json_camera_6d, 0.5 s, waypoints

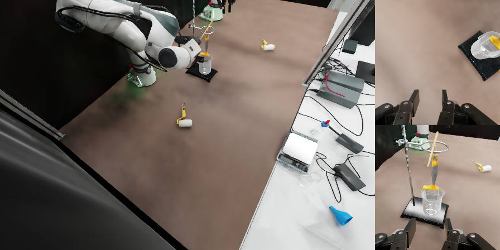R 44 -364 924, 33 -34 88, 94 22 -27, 48. L 253 -737 1088, 14 69 71, -93 33 -13, 37. Camera 868, -6 -54 -84
{"right": {"position": [0.044, -0.364, 0.924], "rotation": [0.106, -0.914, -0.391, 0.936, 0.224, -0.271], "gripper": 0.048}, "left": {"position": [0.253, -0.737, 1.088], "rotation": [0.325, 0.644, -0.692, -0.935, 0.330, -0.132], "gripper": 0.037}}

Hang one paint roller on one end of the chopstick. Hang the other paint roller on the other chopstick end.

{"right": {"position": [0.011, -0.269, 0.921], "rotation": [0.198, -0.970, 0.139, 0.969, 0.173, -0.175], "gripper": 0.048}, "left": {"position": [0.348, -0.750, 1.155], "rotation": [0.833, 0.322, -0.451, -0.520, 0.733, -0.438], "gripper": 0.038}}
